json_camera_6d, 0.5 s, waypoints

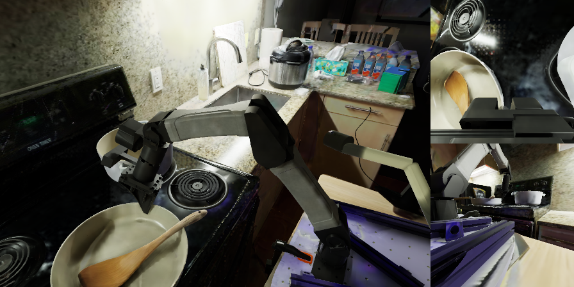R -184 178 680, -43 85 31, 9 -30 95, 3. Camera 629, 0 -83 -55
{"arm": {"position": [-0.184, 0.178, 0.680], "rotation": [-0.900, -0.434, -0.051, 0.091, -0.301, 0.949], "gripper": 0.003}}

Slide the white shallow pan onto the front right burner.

{"arm": {"position": [-0.089, 0.099, 0.759], "rotation": [-0.915, -0.396, -0.073, 0.055, -0.302, 0.952], "gripper": 0.000}}
